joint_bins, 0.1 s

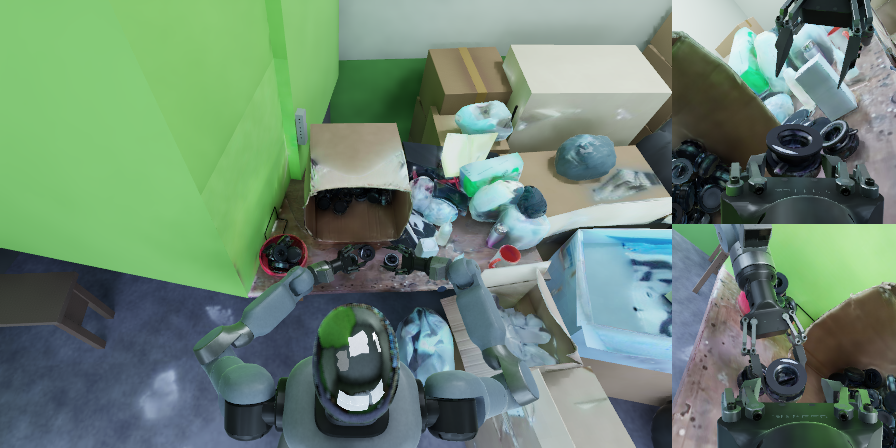R joints -41 48 11 84 0 27 -52, 553 -138 155, 41 83 -37, 73 -6 68, 66. L joints 26 -61 26 -77 1 -10 16, 599 -79 102, 54 -80 -25, -72 -28 -64, 60. Camera -135 27 1369, 56 1 -83, 1 -100 0

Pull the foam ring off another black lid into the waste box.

129 130 127 127 126 128 129 165 125 127 129 129 130 127 130 110
